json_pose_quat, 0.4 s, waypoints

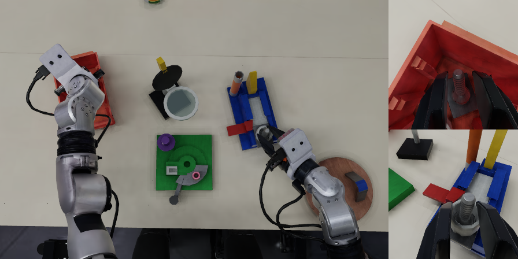R 311 -114 71, 70 57 -42, 63 -78 -2, 23. L 442 301 51, 55 38 -74, 66 -74 11, 23. Camera 146 33 851, 21 0 -98, 2 -100 0
{"right": {"position": [0.311, -0.114, 0.071], "rotation": [0.185, -0.796, -0.277, -0.505], "gripper": 0.023}, "left": {"position": [0.442, 0.301, 0.051], "rotation": [0.078, -0.866, -0.350, -0.348], "gripper": 0.023}}

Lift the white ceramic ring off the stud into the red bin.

{"right": {"position": [0.280, -0.163, 0.110], "rotation": [0.164, -0.807, -0.244, -0.513], "gripper": 0.024}, "left": {"position": [0.418, 0.293, 0.139], "rotation": [0.068, -0.870, -0.323, -0.366], "gripper": 0.025}}
